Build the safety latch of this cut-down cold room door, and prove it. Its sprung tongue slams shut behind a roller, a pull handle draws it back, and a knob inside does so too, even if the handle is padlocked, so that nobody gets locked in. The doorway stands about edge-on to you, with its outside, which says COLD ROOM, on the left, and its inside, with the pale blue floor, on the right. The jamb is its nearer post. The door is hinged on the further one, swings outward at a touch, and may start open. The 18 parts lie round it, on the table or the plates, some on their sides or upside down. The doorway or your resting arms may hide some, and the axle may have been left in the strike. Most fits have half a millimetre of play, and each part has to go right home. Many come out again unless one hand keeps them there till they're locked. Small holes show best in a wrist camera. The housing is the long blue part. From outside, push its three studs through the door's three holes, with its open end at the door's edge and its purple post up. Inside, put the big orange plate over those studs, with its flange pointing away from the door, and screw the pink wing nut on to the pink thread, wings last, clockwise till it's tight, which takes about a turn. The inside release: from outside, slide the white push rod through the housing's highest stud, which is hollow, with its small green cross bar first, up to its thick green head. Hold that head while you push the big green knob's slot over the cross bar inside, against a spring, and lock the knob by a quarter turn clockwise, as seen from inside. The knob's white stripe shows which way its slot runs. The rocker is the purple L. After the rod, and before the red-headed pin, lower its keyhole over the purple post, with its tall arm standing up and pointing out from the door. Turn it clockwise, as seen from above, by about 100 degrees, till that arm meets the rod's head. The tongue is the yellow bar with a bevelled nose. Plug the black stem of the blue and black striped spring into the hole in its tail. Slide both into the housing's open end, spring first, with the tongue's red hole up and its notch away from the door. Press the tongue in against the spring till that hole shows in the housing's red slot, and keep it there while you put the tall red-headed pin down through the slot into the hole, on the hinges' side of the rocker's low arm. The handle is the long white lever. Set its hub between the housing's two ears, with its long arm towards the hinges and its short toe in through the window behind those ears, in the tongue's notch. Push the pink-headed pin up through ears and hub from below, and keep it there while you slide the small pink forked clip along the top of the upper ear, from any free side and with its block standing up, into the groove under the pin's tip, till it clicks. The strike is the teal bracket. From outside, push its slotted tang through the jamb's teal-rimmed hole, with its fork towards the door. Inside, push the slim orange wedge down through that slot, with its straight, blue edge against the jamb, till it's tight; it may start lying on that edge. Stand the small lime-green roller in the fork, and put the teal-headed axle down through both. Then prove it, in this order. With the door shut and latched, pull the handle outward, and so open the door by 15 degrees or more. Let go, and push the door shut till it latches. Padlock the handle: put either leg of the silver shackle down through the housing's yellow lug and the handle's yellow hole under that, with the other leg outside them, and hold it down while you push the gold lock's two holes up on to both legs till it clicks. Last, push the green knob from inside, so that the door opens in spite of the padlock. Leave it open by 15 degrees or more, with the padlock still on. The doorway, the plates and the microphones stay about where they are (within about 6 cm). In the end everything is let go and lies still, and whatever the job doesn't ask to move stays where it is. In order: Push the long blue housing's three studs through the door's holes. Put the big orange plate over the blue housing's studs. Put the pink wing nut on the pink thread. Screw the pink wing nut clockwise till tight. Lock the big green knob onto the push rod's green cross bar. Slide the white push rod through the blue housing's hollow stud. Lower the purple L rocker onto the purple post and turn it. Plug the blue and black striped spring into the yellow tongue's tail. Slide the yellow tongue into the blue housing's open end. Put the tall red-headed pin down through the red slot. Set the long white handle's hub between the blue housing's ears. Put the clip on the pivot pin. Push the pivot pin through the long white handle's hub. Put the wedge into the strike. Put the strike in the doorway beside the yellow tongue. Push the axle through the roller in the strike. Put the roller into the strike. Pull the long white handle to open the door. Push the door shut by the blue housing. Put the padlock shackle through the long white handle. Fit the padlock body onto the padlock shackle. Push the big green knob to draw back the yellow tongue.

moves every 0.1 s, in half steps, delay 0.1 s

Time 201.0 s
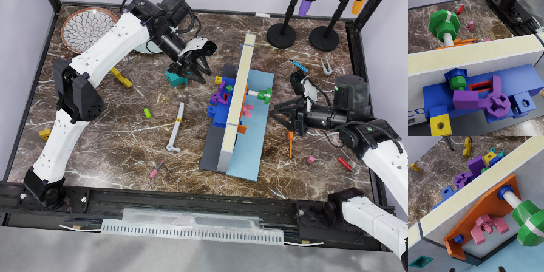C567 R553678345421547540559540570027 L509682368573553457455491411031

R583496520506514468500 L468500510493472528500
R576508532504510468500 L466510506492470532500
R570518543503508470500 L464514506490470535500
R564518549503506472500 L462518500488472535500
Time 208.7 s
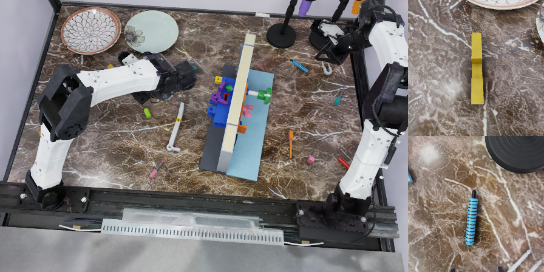C567 R600709412458585532559499580027 L454711383443563553569501573031

R465570530500522500500 L497550516525500517500
R471570521498520500500 L497546516521502513500
R477564513496514500500 L489542521515502511500
R479558511496510500500 L483538527510502507500
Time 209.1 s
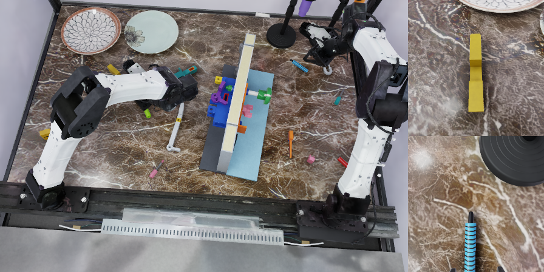C567 R594717417461585535565499576027 L453719385438553558569501572031

R486544505496506500500 L485526523506500504500
R488542501496504500500 L481524525
R488540497494504500500 L475522527
R488536495494502498500 L475520523
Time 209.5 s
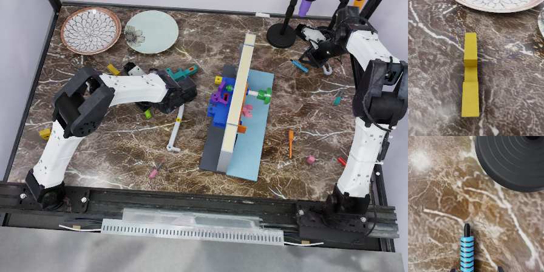C567 R593722419461584537567498575027 L452722387438550561569498572031

R488538493494502498500 L475520519
R488536491494502498500 L479518515
R488534493494502498500 L479516513
R490532491494502500500 L483512511
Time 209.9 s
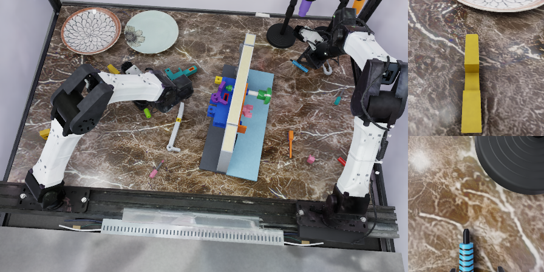C567 R592724420461585537566498575027 L449725389438550561569499572031

R490534491492502500500 L483508513498498502500
R488534491494502500500 L483506515
R486534493494502500500 L479508515
R486528493 L481508513
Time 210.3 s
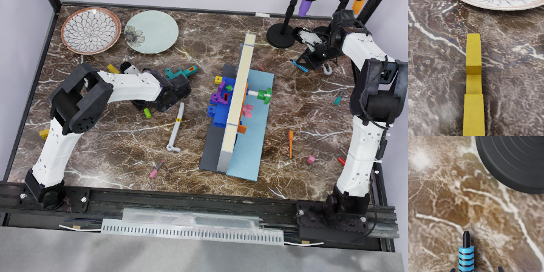C567 R591726420461585536567499575027 L448726390438550560569499572031

R488526491494502498500 L484506509
R490522491494502498500 L490502506
R492520490494502498500 L492500506
R494520490494502500500 L490502504
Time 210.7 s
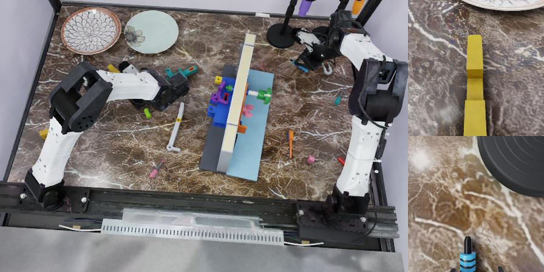C567 R591727420461585536566499575027 L447727391437550560569499573031

R494518490 L490500504
R494516490 L490500504
R496512490 L494498502
R498510492
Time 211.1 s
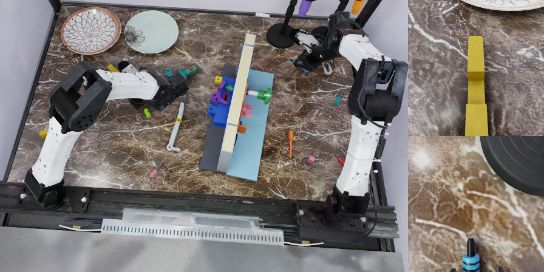C567 R590729419461585534567500574027 L446727391437550560569500573031

R500504498
hold
hold
hold
R502500500500500500474 L500498500500500500477
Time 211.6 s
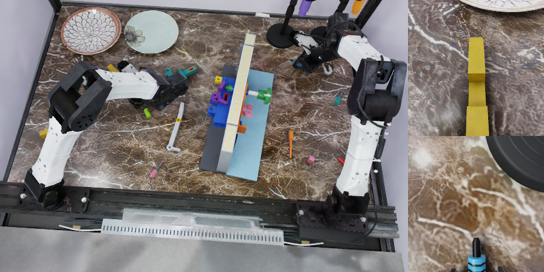C567 R589730419461586534567501574027 L445727392437550560569501573031

R502500500500500500474 L500498500500500500477
R502500500500500500487 L500500500500500500487
R502500500500500500490 L500500500500500500493
R502500500500500500490 L500500500500500500493
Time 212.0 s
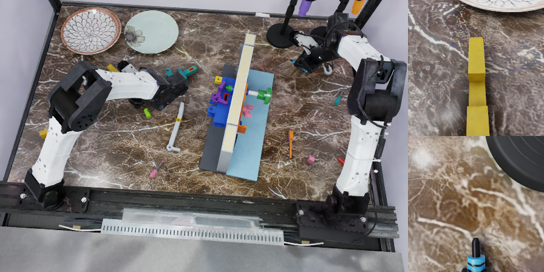C567 R590730419461586534567501574011 L445727392437549560569501573016

R502500500500500500490 L502500500500500500493
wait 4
R498472494500498500490 L504472496500502502490
R495444488500496502490 L506446494498502502490
R481416485512488503490 L525430481506510492490
R469388480526480505490 L547416474515518481490
R456372464536474506490 L556418455521524473490
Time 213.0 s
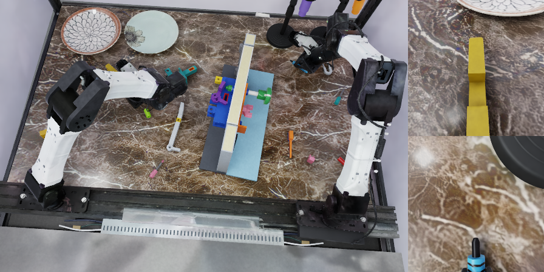C567 R589729417461586533567502575011 L445723390437549560569502572016

R446366455542470508490 L557434439519528475490
R444378463542470508490 L549458442515526479490
R440390465542470508490 L547466444513526477490
R442398463544468506490 L549466444513528475490
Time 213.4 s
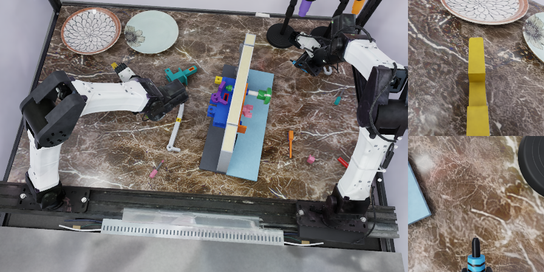C567 R585716409456581539559494580011 L451713381450550571578489562016

R446408465540470506490 L548466450513526473490
R444398463544468506490 L553458447515528471490
R442390465548468508490 L557458447515530469490
R448402467542472506490 L550468451511526473490
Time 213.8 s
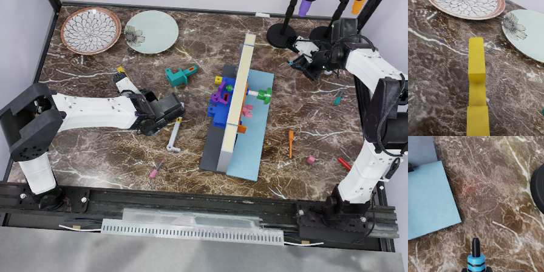C567 R579709402451575544550483585011 L456708372465549580584479550016

R446400463544470506490 L554464449511528471490
R446398461546468506490 L553462445511528469490
R452414460540472506490 L548468452509526474490
R448408457542470506490 L551462445509528472490
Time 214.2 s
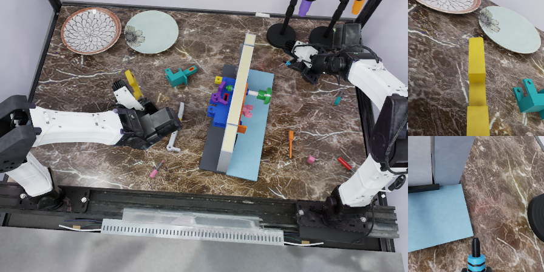C567 R573700395445568549541471586011 L461703363481547586587467537016

R446404457544468506490 L553460443511530471490
R452416460538470504490 L546468450509526476490
R448412455540468506490 L551464443507528474490
R448410453544468506490 L555460441507530470490
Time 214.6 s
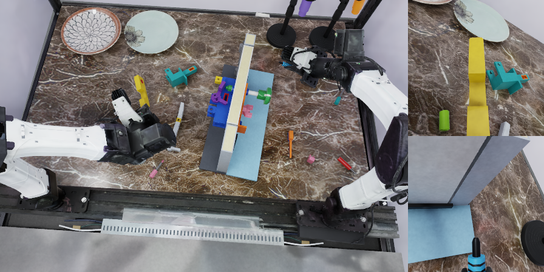C567 R567691389439560552532459585011 L467698354498544590587457523016

R454426452538470504490 L545468448507526474490
R449422450540468506490 L549464440507530472490
R449420450544466506490 L553460439505530470490
R454432452538470506490 L549464446505526472490
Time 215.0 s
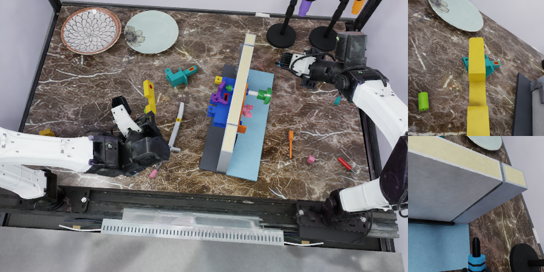C567 R562683383433552552523448582011 L472693346514541590584447511016

R451430448540468506490 L553458439503528470490
R451428446542468506490 L555458435502530468490
R455438450540470504490 L549464440503528472490
R453440446540468504490 L551460433503528470490
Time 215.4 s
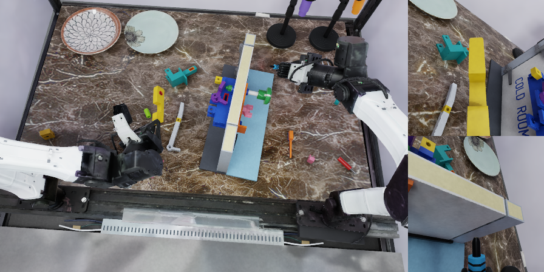C567 R556678376426544551515437576011 L478687337531536588578437498016

R453440446542468506490 L553456431500528468490
R457446450538470506490 L551458435501526470490
R457448446540470506490 L551454431500528466490
R455446446542468506490 L551450431498528466490
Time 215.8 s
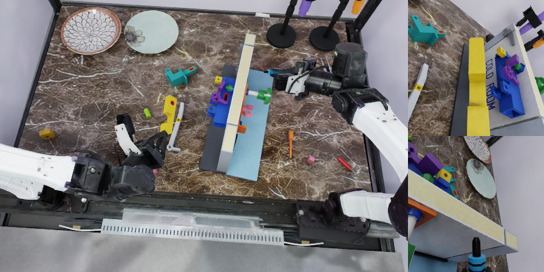C567 R551673370420537547507427568011 L483682327546531584569429488016

R459452446540470506490 L549452434498526466490
R457454444542470506490 L552448427496526464490
R459456444542470506490 L552446423496526464490
R461458446540470506490 L552448425496526464490
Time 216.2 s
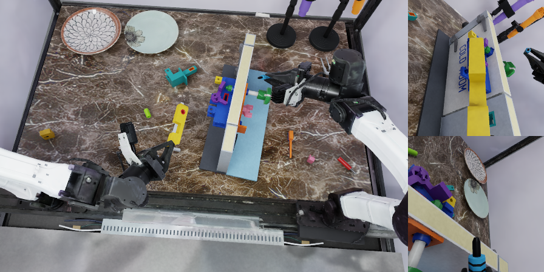C567 R546670363414529542500418558011 L489677318558524578558421481016

R461456448540470508490 L554446421496526464490
R463456446542470508490 L556446421494526464490
R463458446540470508490 L556446419494526464490
R465458444540470508490 L558440415492526462490
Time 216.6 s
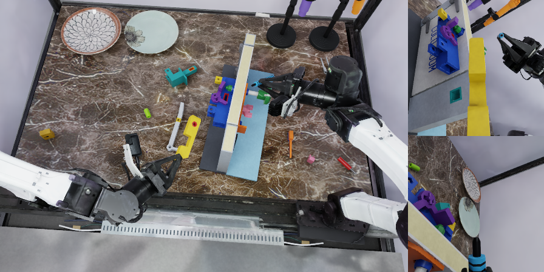C567 R540668357409522535496411546011 L495672307569517570546414476016

R465458446541470510490 L560430413490524460490
R467462444541470510490 L562424409490526456490
R476466455532478508490 L549434432490520464490
R471462449536474508490 L532448456493514472490
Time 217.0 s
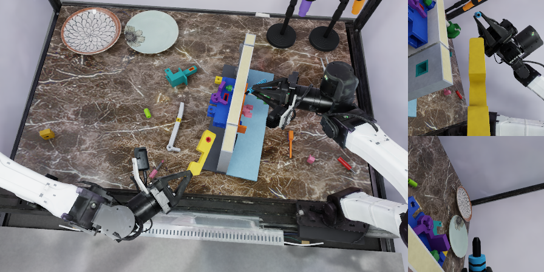C567 R535666351405516526493406533011 L501668296577510563532409474016

R467458440543470510490 L521458475495510480490
R458458428549464512490 L517464479495510484490
R456460422551462514490 L517468481495510486490
R458458426553462515490 L517472481495510488490
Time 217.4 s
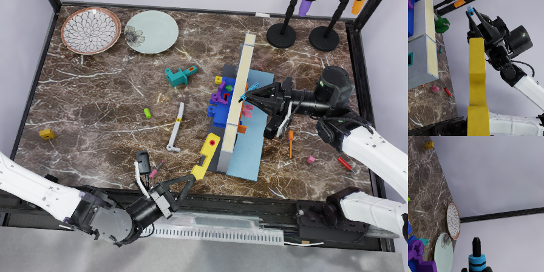C567 R530663344402510515493402518011 L502665295578506562527407475016

R462458430551464518490 L515476481496510490490
R469464439547468516490 L513486483498508494490
R473472447539474514490 L509496486500508498490
R480478457533478512490 L506502490
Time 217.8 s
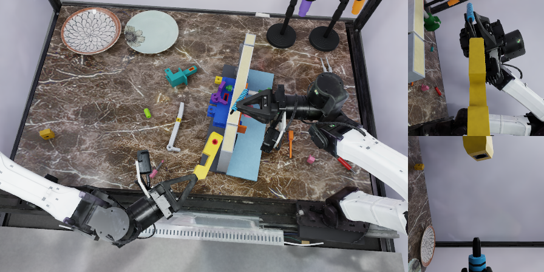C567 R524659335400502500498400497011 L504661293579503561522405476016

R482482465527482511490 L502502494
R482490469520488507490
R482494469516492505490
R484496467512494505490
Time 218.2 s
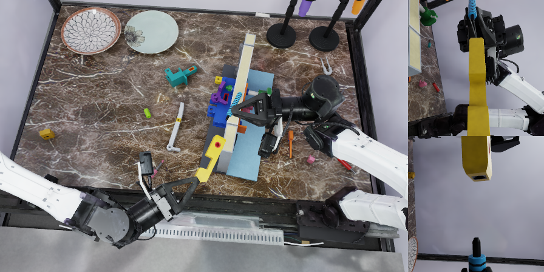C567 R521657331400498492503401487011 L505661292581503559521405476016

R491498472508496504490 L498502502
R493496476506500504490 L498502502
R495492480506502504490 L498502502
R495490478506502504490 L498502502
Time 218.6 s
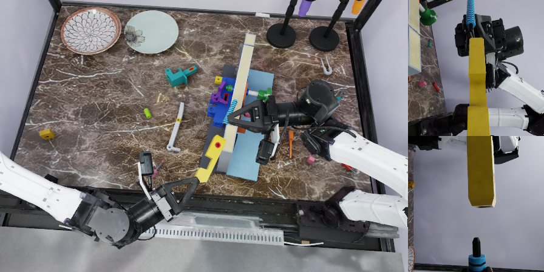C567 R519659327401498488503401487011 L505661292581503559521405476016

R497488480508502504490 L498502502
R497488486508504504490 L498502502
R500490492506504504490
R502494496504504502490 L498502502
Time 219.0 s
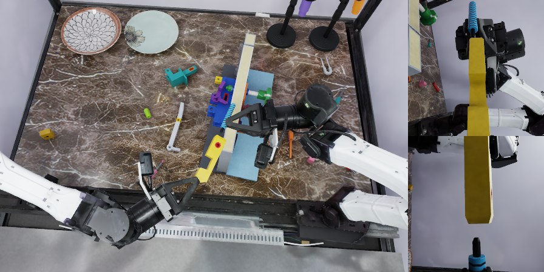C567 R518658324401498487504401485011 L505661292581503559521405476016

R502494496 L498502502
R502492496
R502492496 L498502502
R502494496
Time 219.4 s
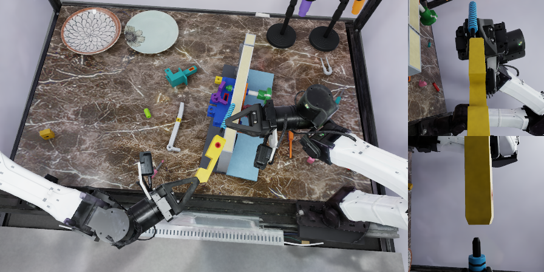C567 R518658324401498488504401484011 L505661292581503559522405476016

R502498496
hold
hold
hold
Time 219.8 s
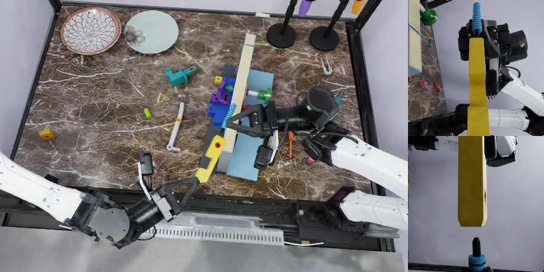C567 R518657324401497489505402483011 L505662292581503559522406475016

hold
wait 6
R502494496500500502490
R504492494500498504490
R506492492
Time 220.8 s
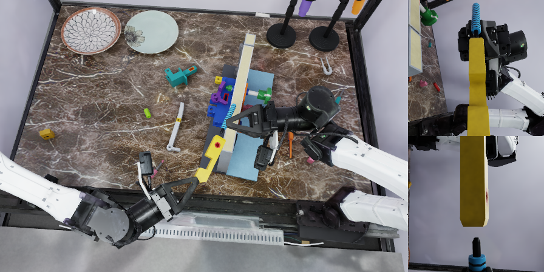C567 R518657323401497489504402483011 L504662292581503559522406475016

R506494492
R504496492
R502496492
R500496494
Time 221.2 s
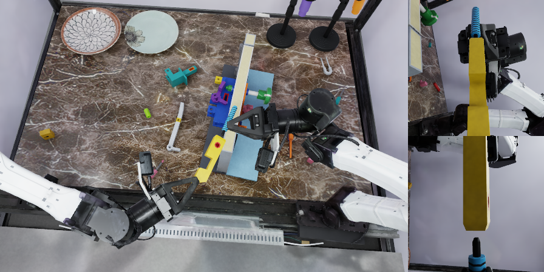C567 R519658322401497488505402483011 L504662292581503559522406475016

R500492498
R500490500
R502490500
R502490500
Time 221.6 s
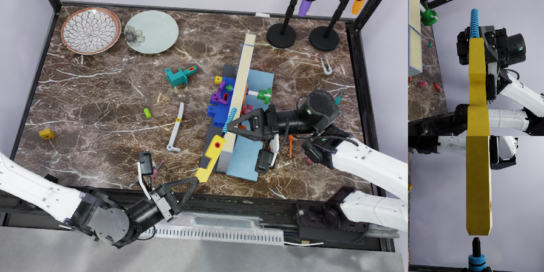C567 R519658322401497488505402483011 L504662292581503559522406475016

R500492500
R500494500
hold
hold
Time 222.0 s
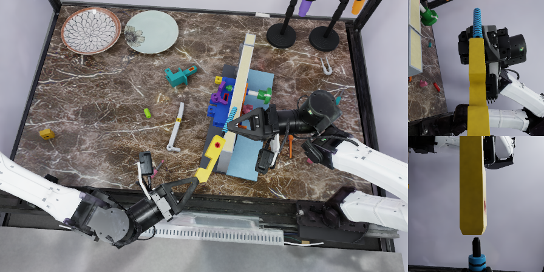C567 R519657322401496488506402483011 L504662292581503559522406475016

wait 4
R498502500502502500490
R498504500
R498506498498502498490
R500504500
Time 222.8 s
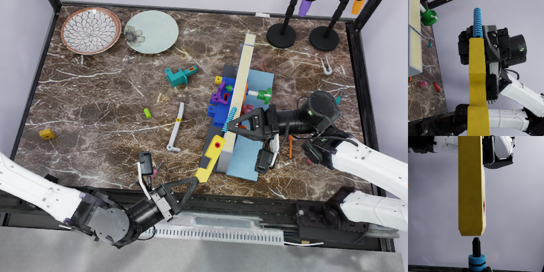C567 R519657322401496488506402483011 L504662292581503559522406475016

hold
hold
R500504500
R500504500
R500504500
